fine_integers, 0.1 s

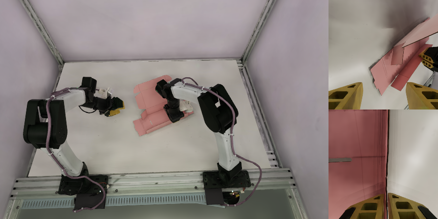R 301 -97 29, -6 -6 -100, -92 -40 8, 1. L 334 166 87, 14 -73 -67, 5 -67 74, 42. Camera -179 -23 900, 53 -3 -85, -4 -100 1
30113,-9675,2879,25579,-16789,-211,117,33448,16591,8696,23072,1317,1323,4183

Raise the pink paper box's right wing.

30366,-9130,3605,26212,-16760,68,0,35406,15921,9785,22576,1914,1929,4248
